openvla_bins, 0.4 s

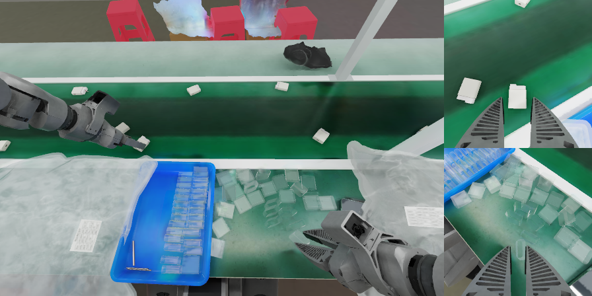R 206 232 472, -25 26 93, 72 -60 36, 28. L -303 -20 660, 20 20 96, 88 39 -26, 57. Camera 585, -2 -52 -85

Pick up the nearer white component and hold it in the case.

127 128 128 129 128 128 59 130 125 128 129 129 127 122
